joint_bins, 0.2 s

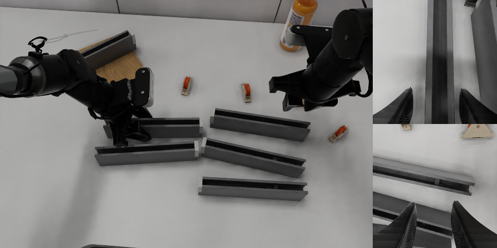R joints 15 107 -83 4 64 8, 376 -189 140, 12 12 -99, 11 -99 -11, 32. L joints -16 117 -68 -45 41 101, 358 96 31, 4 -51 -86, -99 -12 3, 43. Camera 25 -23 687, 47 5 -88, 10 -100 0

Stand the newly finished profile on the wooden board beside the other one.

124 126 131 119 127 156 82 128 128 127 128 130 128 111
